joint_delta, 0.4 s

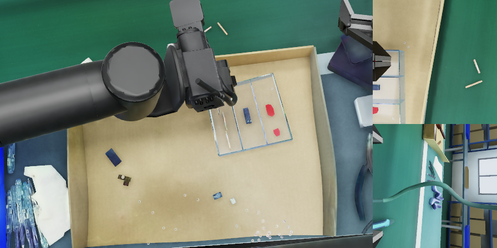R joints 17 -10 3 -106 -8 10 4, 464 -217 122, 95 16 -27, 17 -99 0, 107. L joints -64 35 -102 -103 144 5 70, 330 64 54, 1 0 -100, 13 -99 0, 1. Camera 152 -16 854, 16 17 -97, -9 -98 -18

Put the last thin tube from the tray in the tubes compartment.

L515484490539487506474499
